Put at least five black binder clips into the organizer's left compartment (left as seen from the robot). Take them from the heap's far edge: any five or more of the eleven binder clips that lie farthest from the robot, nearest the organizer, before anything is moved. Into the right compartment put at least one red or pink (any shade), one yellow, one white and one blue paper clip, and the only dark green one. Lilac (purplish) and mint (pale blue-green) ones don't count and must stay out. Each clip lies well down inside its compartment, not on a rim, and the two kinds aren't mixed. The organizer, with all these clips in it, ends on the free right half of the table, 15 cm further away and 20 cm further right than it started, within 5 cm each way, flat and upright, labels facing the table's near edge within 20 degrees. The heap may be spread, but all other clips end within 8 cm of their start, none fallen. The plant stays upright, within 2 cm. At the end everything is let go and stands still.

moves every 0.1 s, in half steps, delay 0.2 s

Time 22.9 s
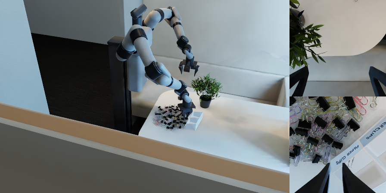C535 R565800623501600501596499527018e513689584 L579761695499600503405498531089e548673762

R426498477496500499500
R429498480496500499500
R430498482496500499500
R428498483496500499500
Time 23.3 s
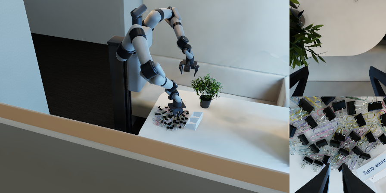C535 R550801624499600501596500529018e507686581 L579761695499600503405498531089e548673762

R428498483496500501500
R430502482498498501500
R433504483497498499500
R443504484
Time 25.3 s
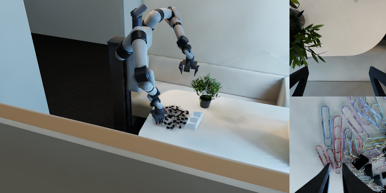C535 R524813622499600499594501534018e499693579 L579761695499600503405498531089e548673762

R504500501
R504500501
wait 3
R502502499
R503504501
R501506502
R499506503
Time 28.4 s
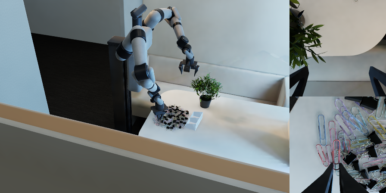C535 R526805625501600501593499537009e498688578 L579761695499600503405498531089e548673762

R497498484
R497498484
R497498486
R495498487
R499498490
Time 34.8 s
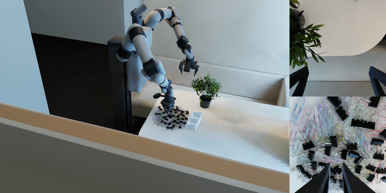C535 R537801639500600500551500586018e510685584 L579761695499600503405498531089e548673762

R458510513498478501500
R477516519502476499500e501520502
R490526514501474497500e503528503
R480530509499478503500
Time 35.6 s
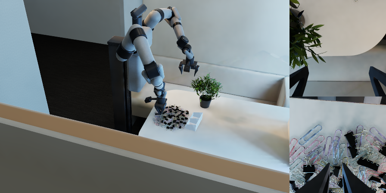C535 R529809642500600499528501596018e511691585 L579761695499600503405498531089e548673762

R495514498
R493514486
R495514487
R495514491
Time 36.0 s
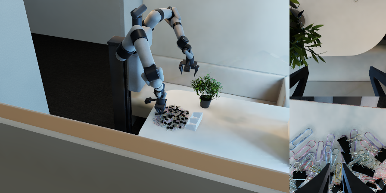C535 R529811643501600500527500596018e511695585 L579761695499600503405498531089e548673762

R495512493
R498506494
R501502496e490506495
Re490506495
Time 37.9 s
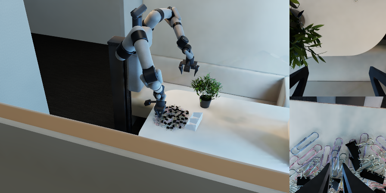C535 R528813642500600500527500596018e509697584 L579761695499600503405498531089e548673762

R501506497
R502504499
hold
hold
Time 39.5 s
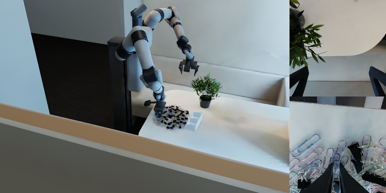C535 R527814641500600499527501596009e509697584 L579761695499600503405498531089e548673762

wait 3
R500492500
R500484500
R499468503
R500456500
R501452491
R497456491
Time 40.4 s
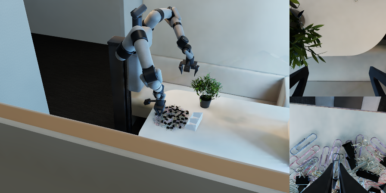C535 R528810643501600501526499597009e509694584 L579761695499600503405498531089e548673762

R495472493
R496488495e489496493
R494496496e490502495
R499496498
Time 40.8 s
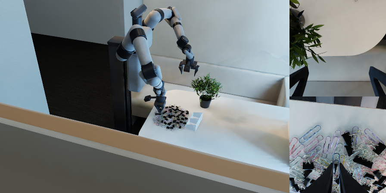C535 R528804642501600500526500597009e508690582 L579761695499600503405498531089e548673762

R498496501
R498496501
hold
hold
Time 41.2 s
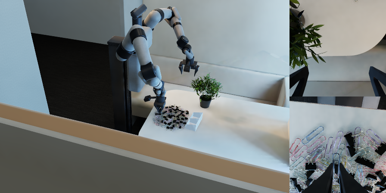C535 R527804642500600500527500596009e507690582 L579761695499600503405498531089e548673762

hold
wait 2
R507498495500502500500
R516498492500506500500
R536496481500508500500
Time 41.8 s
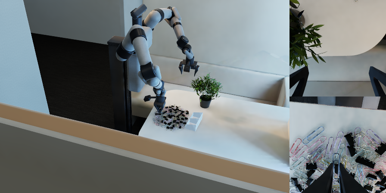C535 R528804641500600500527500596009e507689582 L579761695499600503405498531089e548673762

R548494473498508501500
R558494467498508501500
R565492467500508500500
R562492472
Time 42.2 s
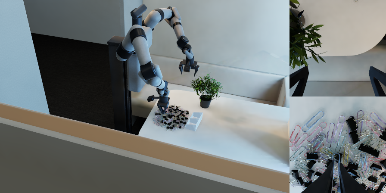C535 R538803636500600499532501595009e507688582 L579761695499600503405498531089e548673762

R562492476502504499500
R564492477
R572490481502504499500
R549492500
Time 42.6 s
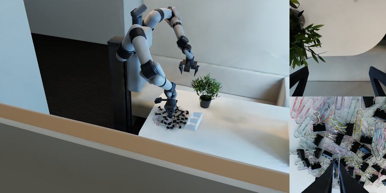C535 R548802628499600498536502593009e509687582 L579761695499600503405498531089e548673762

R546494503
R554496496504500501500
R578494485503504497500
R547496502
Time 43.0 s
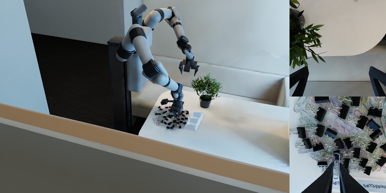C535 R558801622499600498538503592009e512687583 L579761695499600503405498531089e548673762

R542498506504500499500
R550500504504500501500
R560498496504504499500
R541498509
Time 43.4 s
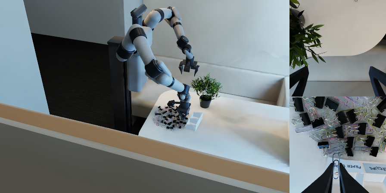C535 R568800617500600497541503591009e515688585 L579761695499600503405498531089e548673762

R529502517
R529504517504500501500
R531500515
R523500517504500501500
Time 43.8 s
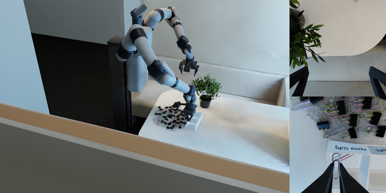C535 R576800613500600497543503590009e519690588 L579761695499600503405498531089e548673762

R519502519
R517502519504500499500
R514500523
R514502523506500498500
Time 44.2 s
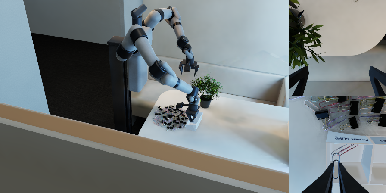C535 R578800612500600496544503590009e520691589 L579761695499600503405498531089e548673762

R517502519506502498500
R517502517504502499500
R514502523
R511502526
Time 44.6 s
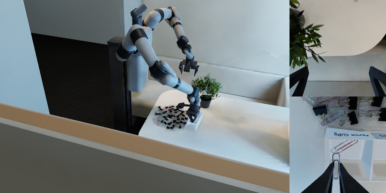C535 R580801611500600497546503589009e520691589 L579761695499600503405498531089e548673762

R507500525
R506500523
R506500523
R506500523
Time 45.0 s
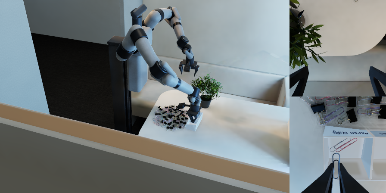C535 R580801612500600497546502589009e521692590 L579761695499600503405498531089e548673762

R504500518
R501500510
hold
hold
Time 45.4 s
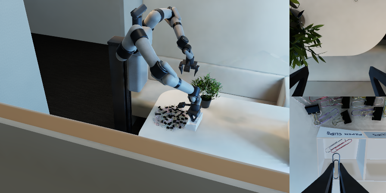C535 R581801614501600498545501589009e522692590 L579761695499600503405498531089e548673762

hold
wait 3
R499508504
R497516510500502500500
R497530510
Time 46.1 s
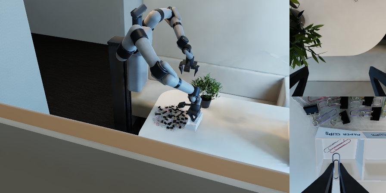C535 R581801614500600499545501589009e522693591 L579761695499600503405498531089e548673762

R499538504
R499538498
R504530499
R506520498
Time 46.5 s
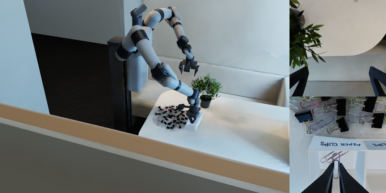C535 R579808616499600499546501589009e523696592 L579761695499600503405498531089e548673762

R504514499
R502506499500498500510
R504500499500498500510
R503498497497498499507
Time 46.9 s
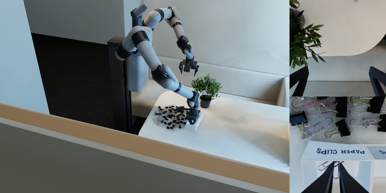C535 R580812616500600500546501589011e524699594 L579761695499600503405498531089e548673762

R503498497
R502500495
R502498495
R501490497
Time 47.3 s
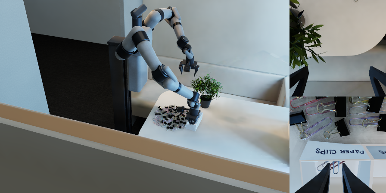C535 R580812616500600499546501589017e524699594 L579761695499600503405498531089e548673762

R502480499
R499466496
R500454487
R486458477498502501500
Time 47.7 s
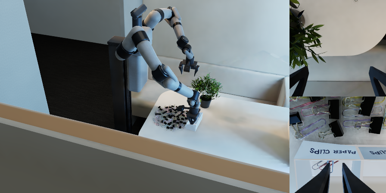C535 R581807621500600502543498590017e523697593 L579761695499600503405498531089e548673762

R475466477
R451478494496500501500
R437486507496498501500
R453492499
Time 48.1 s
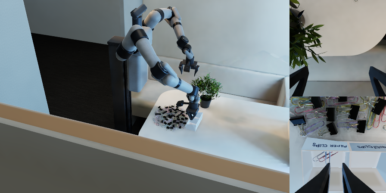C535 R577801622501600501541498591017e521692590 L579761695499600503405498531089e548673762

R456496494
R449496499496504499500
R432500511497500503500
R434502511497500503500
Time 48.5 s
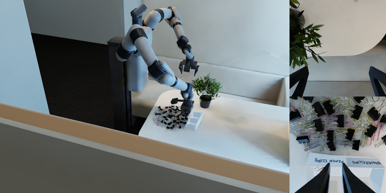C535 R566800629501600501538499592017e517689587 L579761695499600503405498531089e548673762

R436500510496500501500
R438500509
R439500509496500499500
R440500510497500499500
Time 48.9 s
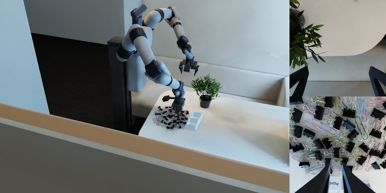C535 R554800635499600502537499593017e514688585 L579761695499600503405498531089e548673762

R438500511498500501500
R440502510496500501500
R438506511496498499500
R448506508
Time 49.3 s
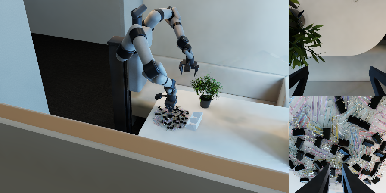C535 R542800642501600501533499594017e511688583 L579761695499600503405498531089e548673762

R458516502497500503500
R470522498
R474522499496500501500
R482524496
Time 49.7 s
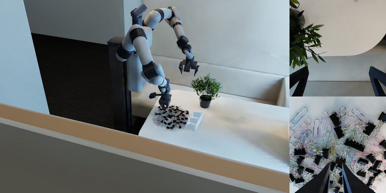C535 R534803645500600501532499595017e510691583 L579761695499600503405498531089e548673762

R496524495
R499522498
R498518501
R500514500
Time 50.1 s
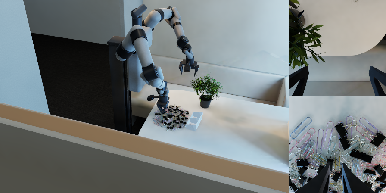C535 R532807644499600499532501595017e510693584 L579761695499600503405498531089e548673762

R502510499
R503510501
R503512501
R501512502
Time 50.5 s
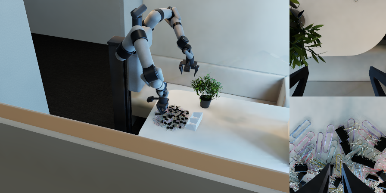C535 R532809643499600499532502595017e510695584 L579761695499600503405498531089e548673762

R503508501
R502504499
hold
hold
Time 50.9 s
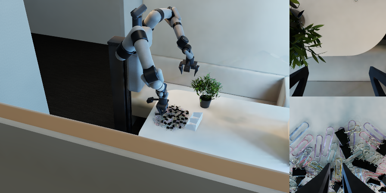C535 R532811644499600499532501595017e510696585 L579761695499600503405498531089e548673762

hold
R504504501
R508508504
R508506506
R506506504
R501508502
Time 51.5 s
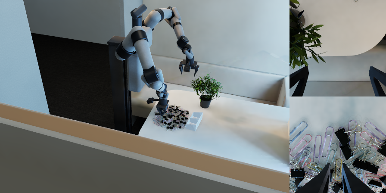C535 R533812644499600499532502595017e511697585 L579761695499600503405498531089e548673762

R502506499
R503504501
R503504503
R503502503
